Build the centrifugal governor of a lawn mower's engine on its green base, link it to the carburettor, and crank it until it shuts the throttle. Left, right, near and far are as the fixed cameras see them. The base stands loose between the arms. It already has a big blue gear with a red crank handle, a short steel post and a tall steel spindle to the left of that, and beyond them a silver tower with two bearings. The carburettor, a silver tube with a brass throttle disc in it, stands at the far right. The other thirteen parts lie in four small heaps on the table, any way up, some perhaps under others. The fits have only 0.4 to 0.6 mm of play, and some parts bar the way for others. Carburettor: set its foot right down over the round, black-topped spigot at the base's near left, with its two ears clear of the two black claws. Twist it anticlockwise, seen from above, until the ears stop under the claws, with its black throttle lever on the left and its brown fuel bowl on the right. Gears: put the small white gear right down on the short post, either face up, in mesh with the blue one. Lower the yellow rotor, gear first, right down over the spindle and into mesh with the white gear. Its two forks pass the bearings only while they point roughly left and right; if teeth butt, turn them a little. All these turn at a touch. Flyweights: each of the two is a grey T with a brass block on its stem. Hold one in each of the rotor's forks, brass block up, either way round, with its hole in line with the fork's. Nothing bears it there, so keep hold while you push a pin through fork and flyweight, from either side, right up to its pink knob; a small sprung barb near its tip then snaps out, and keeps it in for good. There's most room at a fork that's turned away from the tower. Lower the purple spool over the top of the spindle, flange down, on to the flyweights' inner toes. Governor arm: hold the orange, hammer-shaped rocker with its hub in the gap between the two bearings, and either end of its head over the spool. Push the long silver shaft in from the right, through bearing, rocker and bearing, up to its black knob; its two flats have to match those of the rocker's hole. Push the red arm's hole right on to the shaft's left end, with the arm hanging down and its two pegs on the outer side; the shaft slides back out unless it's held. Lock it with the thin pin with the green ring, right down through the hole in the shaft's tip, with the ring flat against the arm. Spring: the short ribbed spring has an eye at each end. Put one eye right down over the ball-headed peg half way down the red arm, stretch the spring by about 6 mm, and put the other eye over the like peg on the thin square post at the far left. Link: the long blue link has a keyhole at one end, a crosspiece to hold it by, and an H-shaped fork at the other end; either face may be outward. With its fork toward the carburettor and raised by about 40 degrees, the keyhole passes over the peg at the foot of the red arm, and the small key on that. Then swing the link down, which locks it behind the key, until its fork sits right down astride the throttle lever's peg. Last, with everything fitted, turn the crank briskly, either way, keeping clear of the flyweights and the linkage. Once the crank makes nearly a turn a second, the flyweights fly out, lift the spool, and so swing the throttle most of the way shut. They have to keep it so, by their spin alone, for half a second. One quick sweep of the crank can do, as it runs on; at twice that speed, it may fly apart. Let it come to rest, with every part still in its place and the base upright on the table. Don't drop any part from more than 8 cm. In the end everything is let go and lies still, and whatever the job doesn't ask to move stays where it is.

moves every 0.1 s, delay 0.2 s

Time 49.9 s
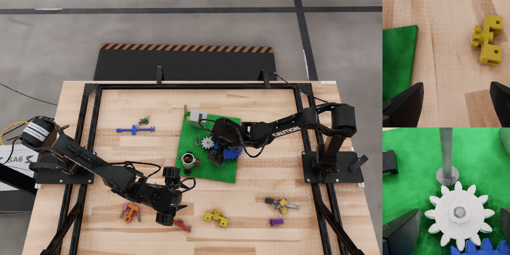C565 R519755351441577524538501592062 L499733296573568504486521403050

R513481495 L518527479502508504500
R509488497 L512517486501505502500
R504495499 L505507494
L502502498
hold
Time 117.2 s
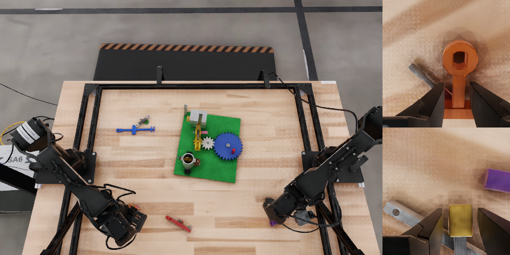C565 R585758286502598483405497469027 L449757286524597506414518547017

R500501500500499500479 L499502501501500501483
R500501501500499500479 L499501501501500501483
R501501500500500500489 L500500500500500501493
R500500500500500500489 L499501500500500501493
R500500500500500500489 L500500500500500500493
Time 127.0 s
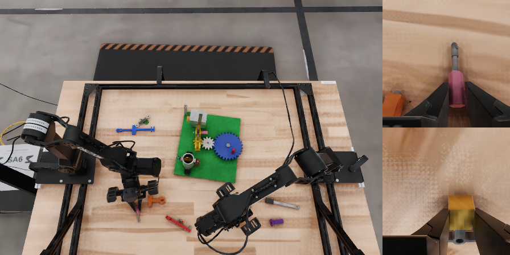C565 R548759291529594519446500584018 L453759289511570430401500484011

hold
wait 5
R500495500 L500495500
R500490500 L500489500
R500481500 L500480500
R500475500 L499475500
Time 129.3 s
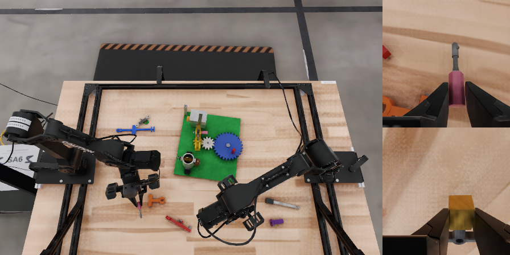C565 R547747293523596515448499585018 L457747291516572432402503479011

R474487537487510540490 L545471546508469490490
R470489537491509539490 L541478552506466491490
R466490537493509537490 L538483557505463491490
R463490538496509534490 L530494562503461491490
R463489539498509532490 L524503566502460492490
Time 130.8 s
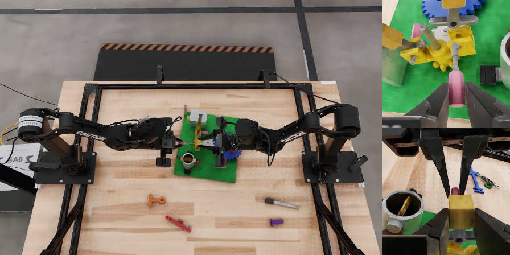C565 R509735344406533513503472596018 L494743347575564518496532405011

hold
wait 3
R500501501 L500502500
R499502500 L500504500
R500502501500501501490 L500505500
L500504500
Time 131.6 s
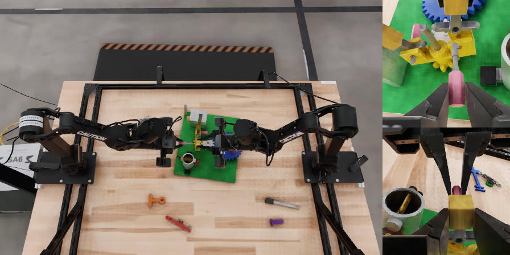C565 R508736344407533513503472596018 L494743348575564518496532405011

L500504500
L501505500
L500506500
L500504500
R500503500 L500504500
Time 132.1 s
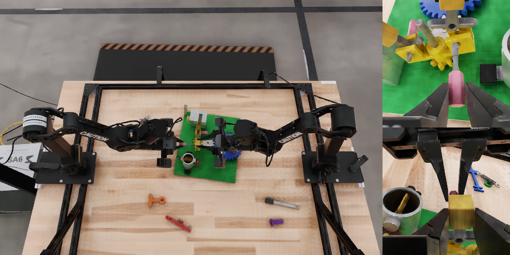C565 R508736344406532514504471596018 L494745348575564518496532405011

R499504500 L501504500
R500505500 L500506500
R500503500 L500504499
R500503500 L499502499
R499504500
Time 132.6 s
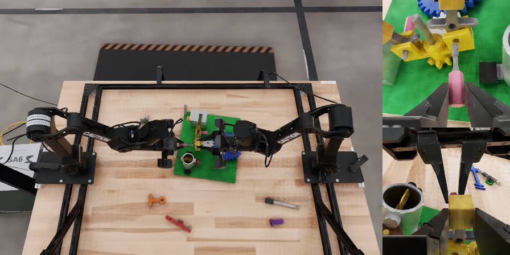C565 R508738344406532514504471596018 L495747348575564518496532405011

R499504500
R500505500
R500505500
R499505500
R500500500
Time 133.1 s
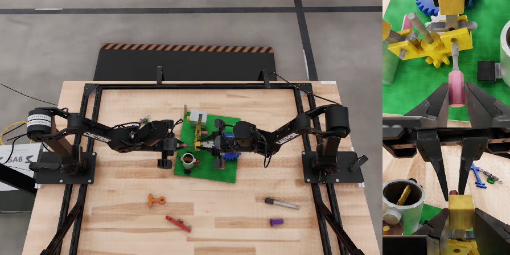C565 R508739344406532514504471596018 L495748347575564518496532405011

R500500500
R500503500
hold
hold
hold
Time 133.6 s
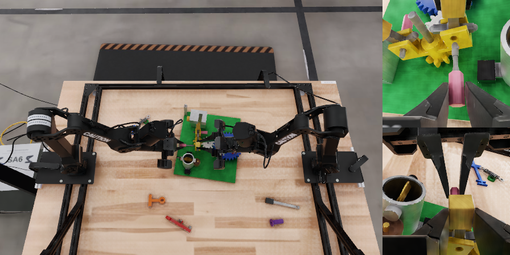C565 R508741344406533514504471596018 L494748347575564518496532405011

L501498500
R501502500501499501490 L502496500
L502497499
hold
L502499500
L504499500
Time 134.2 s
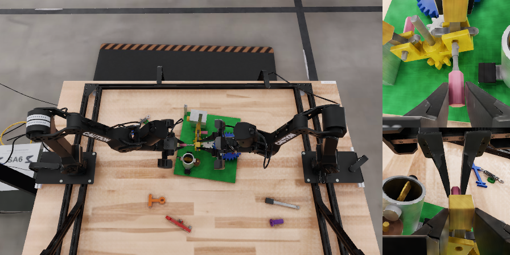C565 R508741344406531513504471596018 L495747347575564518496532405011

L504499500
L503501500
L504503500
L504502500
hold
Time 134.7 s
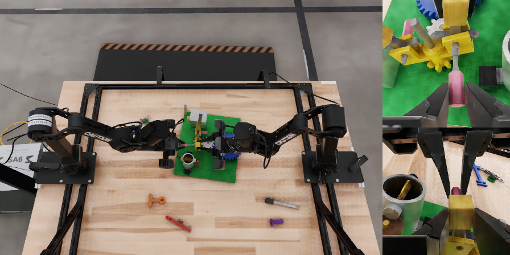C565 R508741344406531513504471596018 L496747347575564518496532405011

hold
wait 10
L502500499
L504500500
L505500499
L505499499
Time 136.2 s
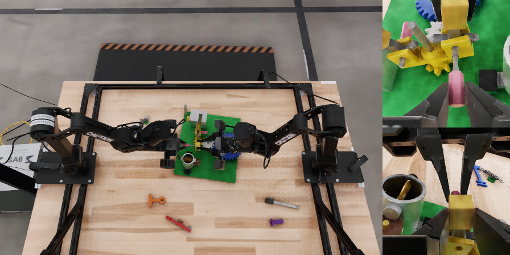C565 R508741344406531513504471596018 L497747347575564518496532405011

L505499500
L505500500
L505500500
L505500500
L505500500
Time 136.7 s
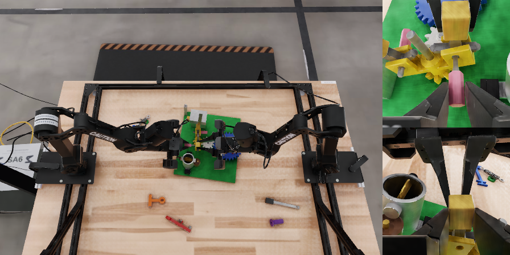C565 R508741344406532513504471596018 L500747347575564518496532405011

L505499500
L505500499
L505500499
L505500499
L505500500
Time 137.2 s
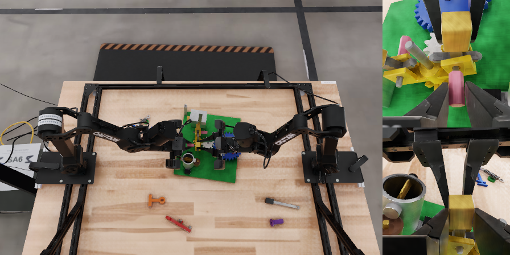C565 R508741344406531513504471596018 L502747347575564518496532405011

L505500500
L503499500
L500500500
L500500500
hold
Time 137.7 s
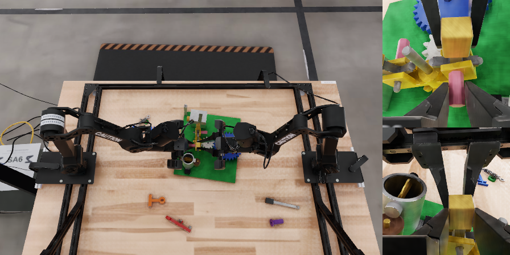C565 R509741344406532513504471596018 L503748347574564519496532405011

hold
hold
L500499499
R501500500 L498499500
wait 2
R501501500500500500514 L500500499500500501514
R501500500500500500514 L500500499500500501509
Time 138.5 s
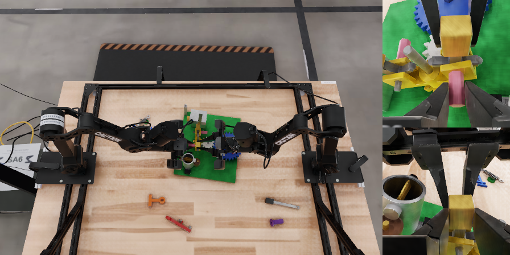C565 R508741344406531513504471596018 L503747347575564519496532405011

R500501500500500500511 L500499500500500500507
hold
hold
hold
hold
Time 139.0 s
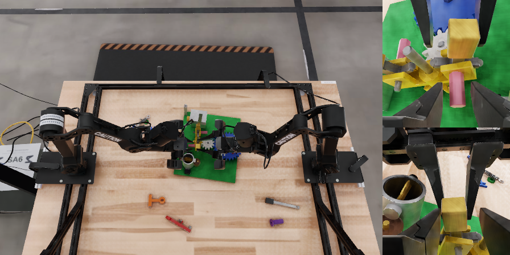C565 R508741344406531513504471596030 L503747347574564519496532405020

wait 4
R505496499 L496496499
R510494498 L493491498
R520490497 L486484496
R527486496 L481479495
R525494474513489494515 L484484496
R520502452527478489515 L489490498
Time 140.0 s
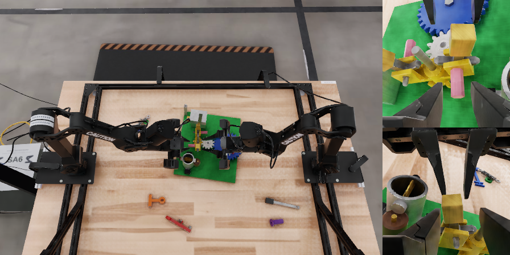C565 R514738343406531513504471596030 L499742346575564518496532405020

R520507440535470488509 L495496499
R522508440536468489500 L498500500
R527509444536467492500
R530509446536466494500
R535509451534465496500
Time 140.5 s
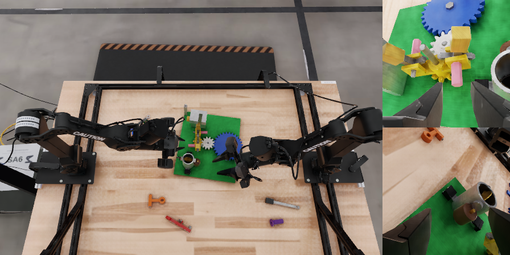C565 R525739319412546491460434563045 L496738345575564518496532405020

R538509454534464498500
R542509460533462500500
R544508463532461501500
R546509469530461502500
R547509472529460503500
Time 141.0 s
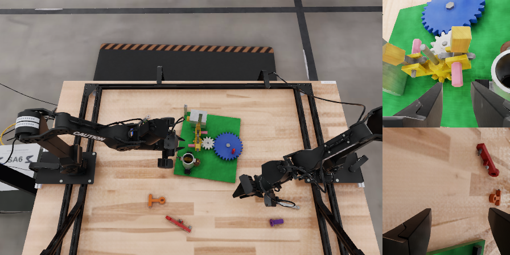C565 R541742297426560472439421491045 L496738345575564518496532405020

R549509478527459505500
R550509481526458506500
R548509487524459506500
R545507491522460506500
R532505496515472505500
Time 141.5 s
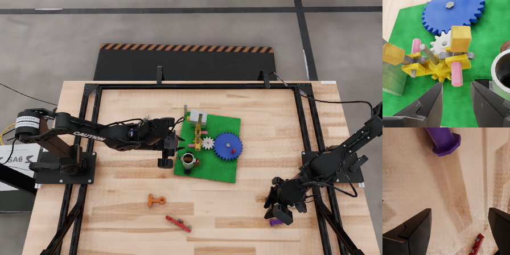C565 R567746283450576459483444419045 L496738345574564518496532405020

R521503498509482503500
R508501500504493501500
R503500500
hold
hold
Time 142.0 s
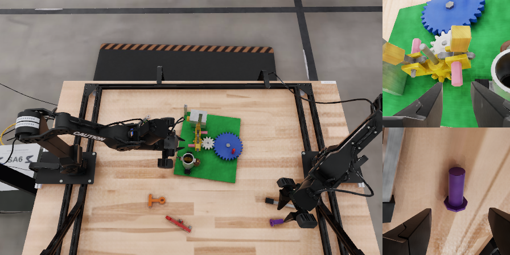C565 R579748281461582458518462409045 L496738345574564518496532405020

hold
hold
R499504498500499497483
R498507497501497494483
R497512494502496490490
R497515493502495488500
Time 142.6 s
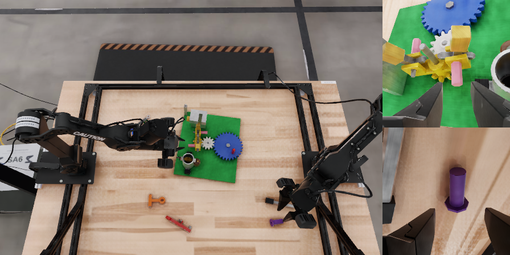C565 R579749281464583458517462409034 L496738345574564518496532405020

R497514494501497492500
R498511494500498497500
R498509495
R498508496
R499507498
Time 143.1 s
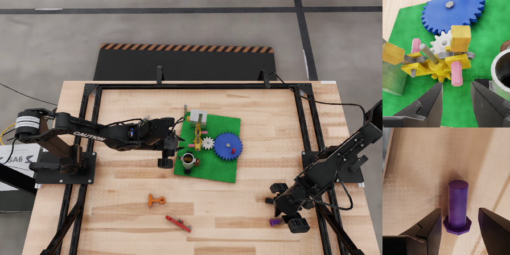C565 R577755278476587458518461410029 L496738345574564518496532405020

R500504498
R500502499
hold
R500501501501500499471
R500501501501500499471
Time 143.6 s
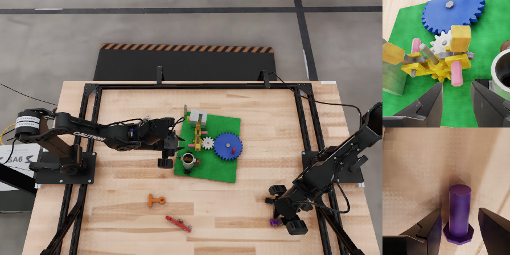C565 R577757277477587458518461410028 L496738345574564518496532405020

R499500500500500500484
R500500500500500500486
R500500500500500500486
R500500500500500500486
hold
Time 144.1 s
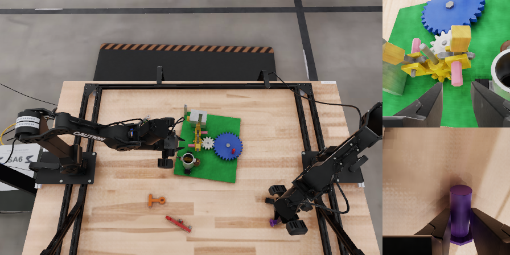C565 R577758277477588458518461410015 L496738345574564518496532405020

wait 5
R500495500
R501490500
R500481500
R500475500
R500479500
R500487501
R499494500
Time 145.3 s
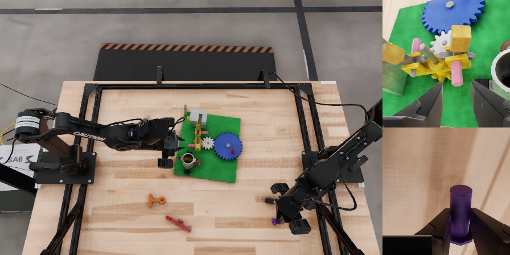C565 R577751277477588458518461410015 L496738345574564519496532405020

R499498500
hold
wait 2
R491498500497508499490 L492494493499498499500
R481497501494516498490 L485489487497496498500
R463494504488530497490 L469481477494491495500
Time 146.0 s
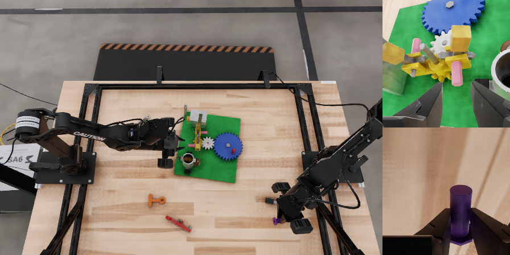C565 R577748277477588458517461409015 L495738345575564519496532405020

R450491507483541496490 L456476472492488492500
R443487512478545496490 L448478474490486489500
R443486516477545496490 L445482481488486488500
R444483523475543497490 L449489488487487487500
R446480526473543498490 L454494493488489486500
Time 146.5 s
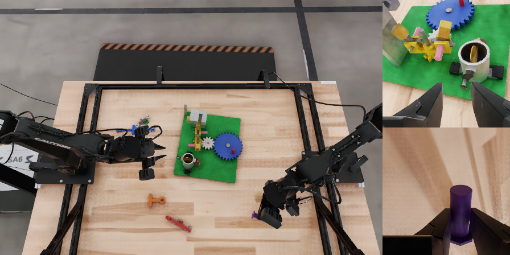C565 R559745280457580457469442425015 L480729334578558524513522403020

R448478532472541499490 L469498498491492490500
R450476534471539500490 L481500500494495494500
R453475540470537502490 L492500501497498497500
R456475542469535503490 L497501500
R461476547467534505490
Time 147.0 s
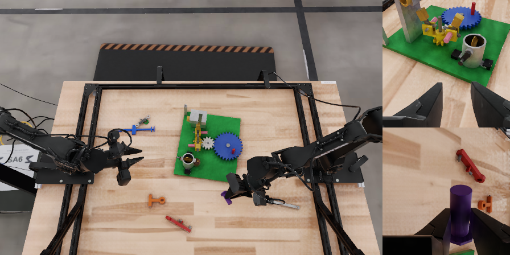C565 R530734297427560468436424504015 L460725331583547529533500405020

R464477550467533506490
R470481554465531507490
R473484559464530508490
R482494562464528510490
R487501563464527511490
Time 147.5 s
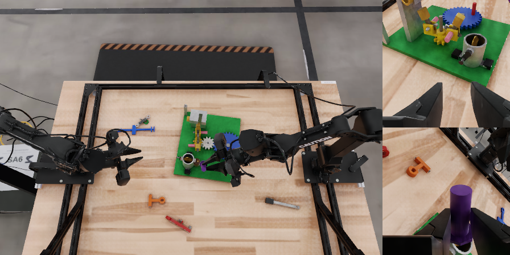C565 R512724322408538489467443575015 L460725331583547529533500406020

R497510561464525511490
R503515559465523511490
R504521536479514507490
R501521514492505503490
R500516501
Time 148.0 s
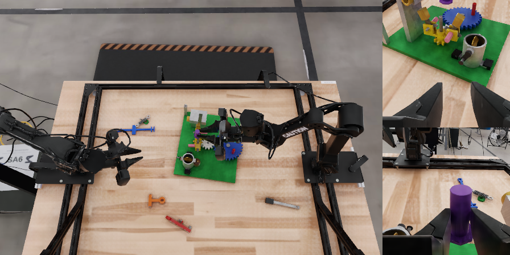C565 R508726349403522513511492599015 L460725331583547529533500406020

R500510500
R500505501
R500502500
hold
hold
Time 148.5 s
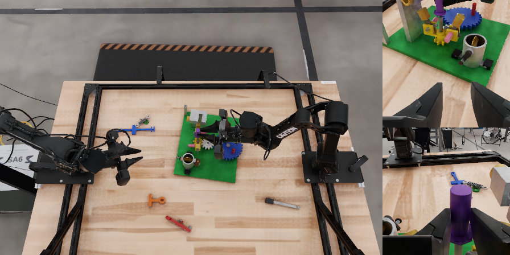C565 R509733353403520516517500599015 L460725331583547529533500406020

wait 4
R501502501
R501504499500501500490
R502504499
R502505499
R501505500
R500505500
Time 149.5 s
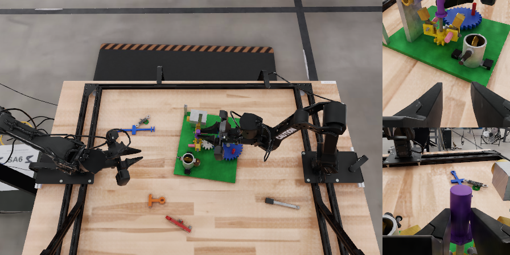C565 R509734353404520517517500598015 L460725331583547529533500406020

R500505500
R501506500
R500506500
R500507500
R499506500
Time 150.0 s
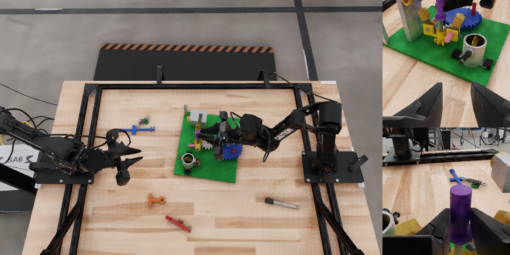C565 R509736353404520517518499598015 L460725331583547529533500406020

R499505500
R499504500
R500504500
R500500500
R500500500
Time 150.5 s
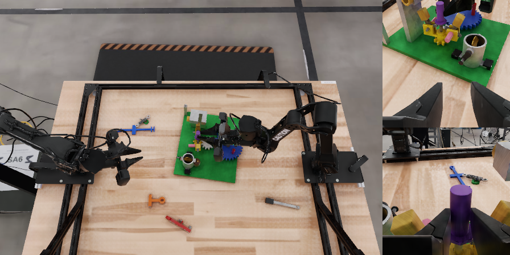C565 R509739353404520517518499598015 L460725331583547529533500406020

hold
hold
hold
hold
R500502499
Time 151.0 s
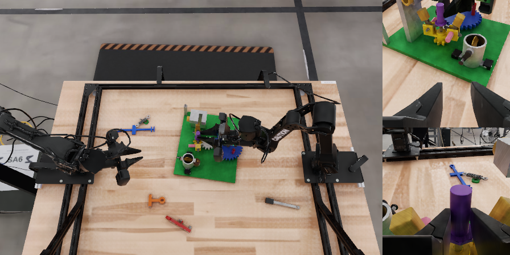C565 R509739353404520517518500598015 L460725331583547529533500406020

R500504500
R500504499
hold
hold
hold
hold
